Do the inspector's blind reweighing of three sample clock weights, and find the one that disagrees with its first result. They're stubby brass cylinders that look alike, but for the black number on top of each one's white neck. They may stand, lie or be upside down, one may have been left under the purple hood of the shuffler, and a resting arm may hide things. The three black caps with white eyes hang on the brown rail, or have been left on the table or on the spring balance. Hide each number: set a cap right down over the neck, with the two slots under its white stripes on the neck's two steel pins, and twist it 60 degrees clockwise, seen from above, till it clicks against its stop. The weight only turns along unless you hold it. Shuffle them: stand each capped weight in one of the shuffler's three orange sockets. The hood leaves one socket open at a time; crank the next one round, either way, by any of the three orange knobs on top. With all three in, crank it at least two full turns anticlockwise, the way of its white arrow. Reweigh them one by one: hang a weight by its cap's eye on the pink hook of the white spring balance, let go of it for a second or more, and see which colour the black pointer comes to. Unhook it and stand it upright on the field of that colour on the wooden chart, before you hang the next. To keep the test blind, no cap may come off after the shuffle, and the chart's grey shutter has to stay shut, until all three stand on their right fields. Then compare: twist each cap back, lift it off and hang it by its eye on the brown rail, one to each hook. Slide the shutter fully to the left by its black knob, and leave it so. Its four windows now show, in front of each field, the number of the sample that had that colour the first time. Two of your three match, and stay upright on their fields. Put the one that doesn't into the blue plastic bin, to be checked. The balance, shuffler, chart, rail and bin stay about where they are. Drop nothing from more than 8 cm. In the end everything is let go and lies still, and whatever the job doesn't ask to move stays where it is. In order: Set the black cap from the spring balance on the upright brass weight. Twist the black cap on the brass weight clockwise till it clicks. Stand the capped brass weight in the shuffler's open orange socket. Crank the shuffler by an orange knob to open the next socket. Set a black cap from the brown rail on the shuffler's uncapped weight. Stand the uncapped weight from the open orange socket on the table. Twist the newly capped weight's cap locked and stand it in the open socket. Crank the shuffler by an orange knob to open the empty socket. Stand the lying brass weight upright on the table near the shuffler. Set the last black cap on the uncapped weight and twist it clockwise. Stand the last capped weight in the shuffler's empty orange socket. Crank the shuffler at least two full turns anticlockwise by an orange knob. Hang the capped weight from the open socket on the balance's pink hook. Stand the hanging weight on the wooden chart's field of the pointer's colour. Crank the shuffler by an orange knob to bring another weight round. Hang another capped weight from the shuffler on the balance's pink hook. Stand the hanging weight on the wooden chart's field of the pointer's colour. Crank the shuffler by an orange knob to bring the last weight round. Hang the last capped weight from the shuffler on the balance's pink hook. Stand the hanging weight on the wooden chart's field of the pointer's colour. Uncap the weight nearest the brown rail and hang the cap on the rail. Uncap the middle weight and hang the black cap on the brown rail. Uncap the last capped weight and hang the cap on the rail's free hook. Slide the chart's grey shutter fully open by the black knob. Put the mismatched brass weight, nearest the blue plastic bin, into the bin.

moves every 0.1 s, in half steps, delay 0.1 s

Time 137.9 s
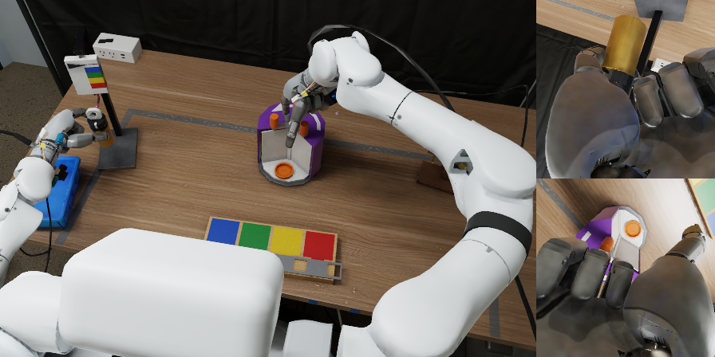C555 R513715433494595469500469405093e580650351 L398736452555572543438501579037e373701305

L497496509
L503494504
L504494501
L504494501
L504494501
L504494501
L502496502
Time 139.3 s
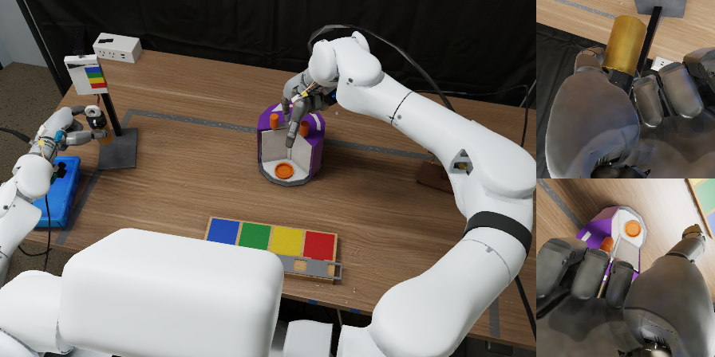C555 R513715433494595469500469405093e580650351 L397735453555572543439500579037e373701307

L506498513504504510490
L502502524
L495510529
L495512527
L497512527
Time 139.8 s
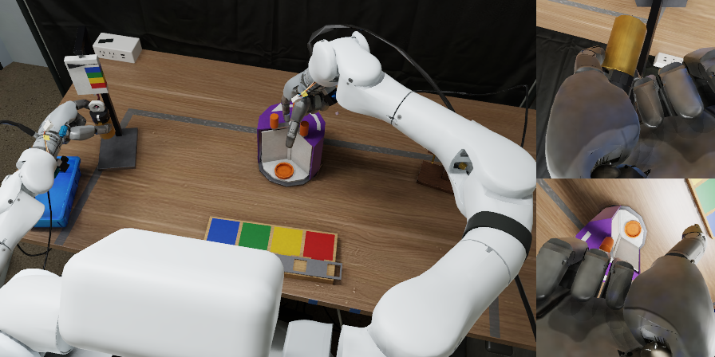C555 R513715433494595469500469405093e580650351 L398735458553573544440495580037e374701311

L497510527
L497522517
L497532507
L498538500
L500524498
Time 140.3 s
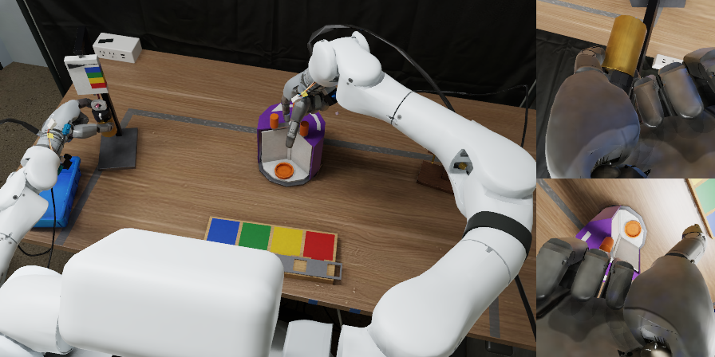C555 R513715433494595469500469405093e580650351 L397739462552573544441495580037e375702316

L500524498
L500524498
L500526498
L499524496
L499524496
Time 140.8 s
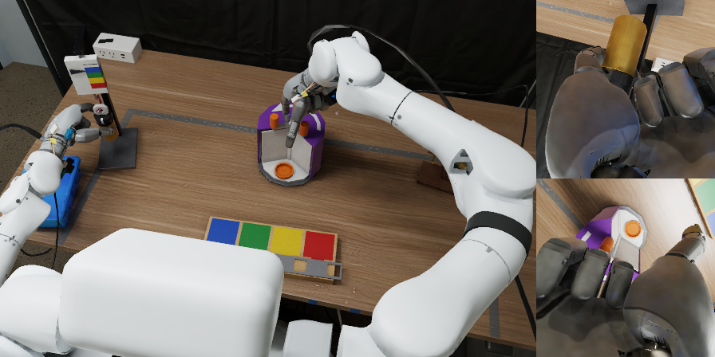C555 R513715433494595469500469405093e580650351 L397743462552573544441494580037e377703317

L500526498
L500522498
L499516496
L499510496
L500510498
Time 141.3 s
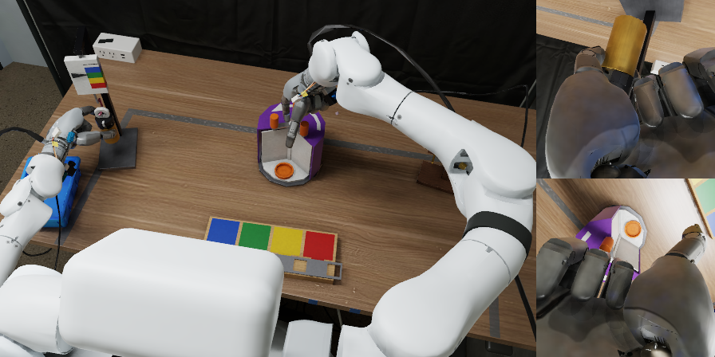C555 R513715433494595469500469405093e580650351 L397746462552573544440494580037e377703317

L500510498
L499510496
L500508498
L500506498
L500504498
hold
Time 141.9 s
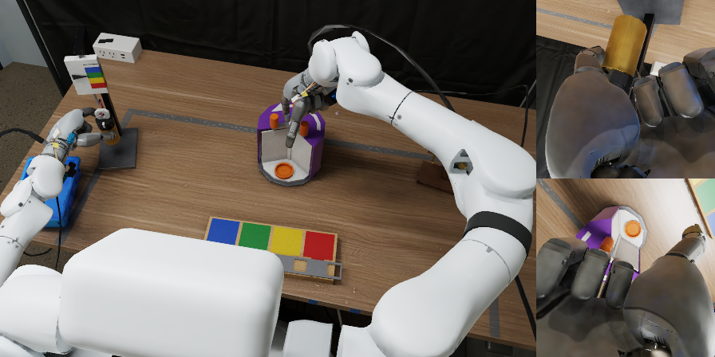C555 R513715433494595469500469405093e580650351 L397747462552573544440495580037e378704317

hold
L500500500500500500534
L500500500500500500534
L500500500500500500526
L500500500500500500505
hold
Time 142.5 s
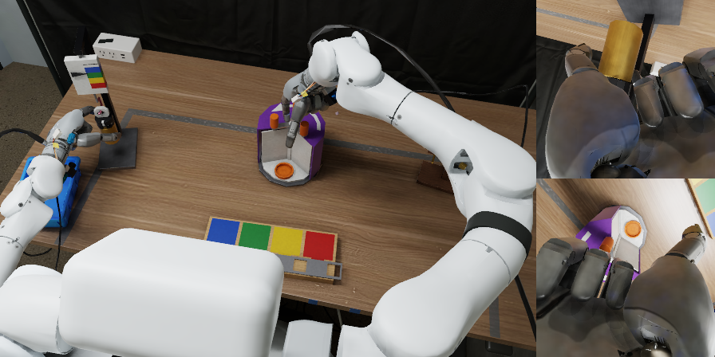C555 R513715433494595469500469405093e580650351 L397747462552573544440495580065e378704317

hold
hold
L495494497
L491488493
L493488495
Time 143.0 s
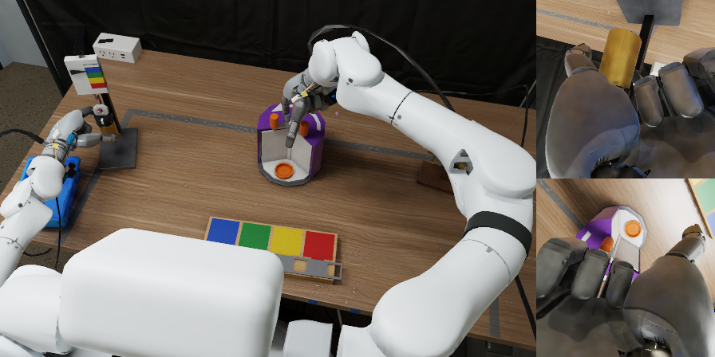C555 R513715433494595469500469405093e580650351 L397747462552573544440495580065e377703317

L496492499
hold
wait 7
L498498502497514496500
L498496502495528493500
L489492508497532492500
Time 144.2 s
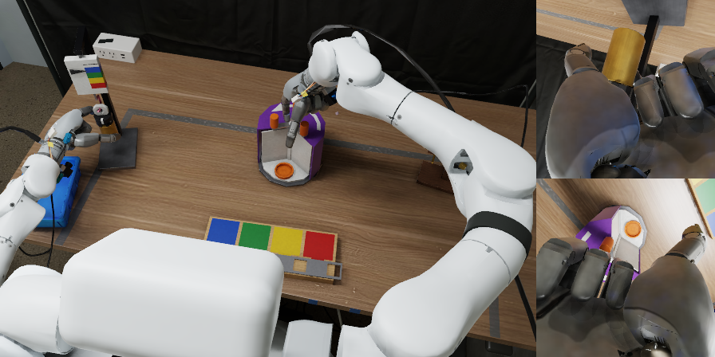C555 R513715433494595469500469405093e580650351 L398745461557573538447498585065e376702318

L490492510497534492500
L490496510497518496500
L488496510
L500500502
hold
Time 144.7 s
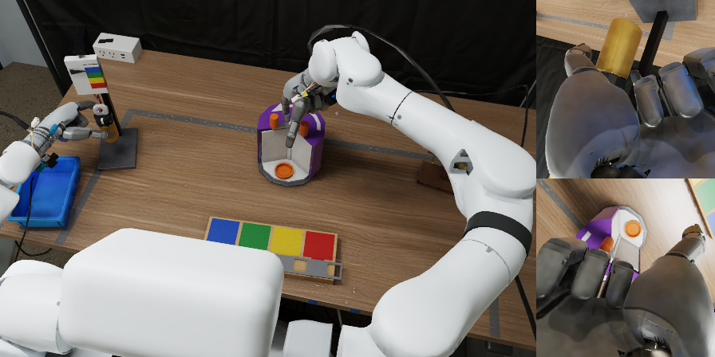C555 R513715433494595469500469405093e580650351 L396744462566571526462501593065e376698329

hold
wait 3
R506528501 L500500500500500500460
R510558500 L500500500500500500460
R515580495 L500500500500500500461
R511554494 L500500500500500500465
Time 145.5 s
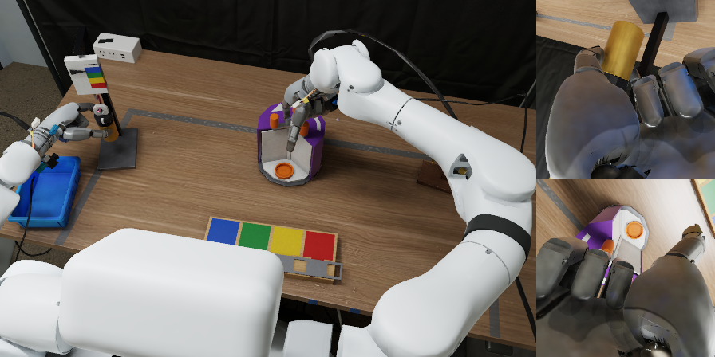C555 R514722434494595470501470405094e581652350 L396744462566571526462501593037e376698329

R526522496 L500500500500500500465
R541502503 L500500500500500500465
R549500514 L500478498
R547498522 L499456496
R540498534 L500460490
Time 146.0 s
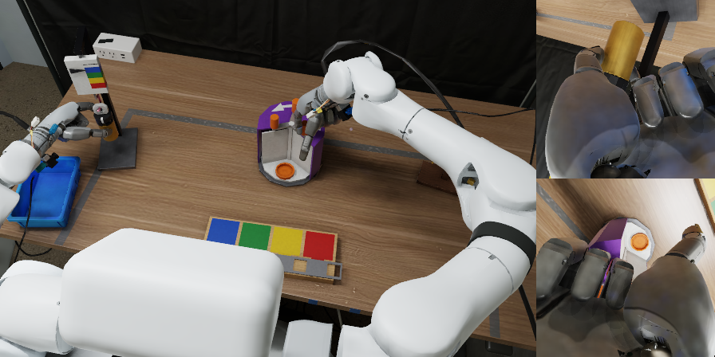C555 R522727434494595469501469405094e583655348 L396742461566571525462502593037e375697328

R538498544 L502478486
R523496551 L504486477
R511496553 L504478475
R499496553 L502478467
R491496552 L503484461
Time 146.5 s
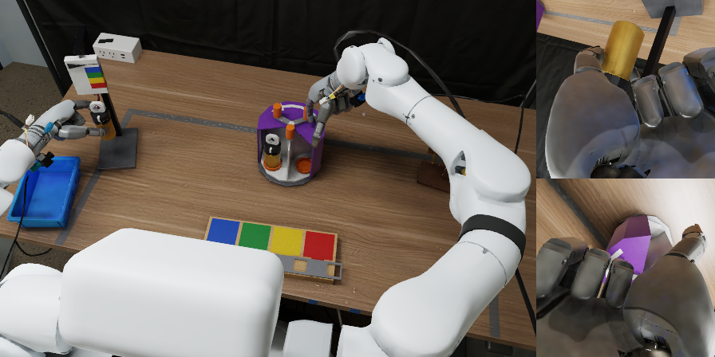C555 R528727445495595469501469405094e579654352 L397737456566571525462502593037e372696320

R488498537 L522502452500494500490
R491498520 L539510446500486500490
R494498513 L554518438500486500490
R493498509 L539512457500492500490
R495498505 L540508461502492498490
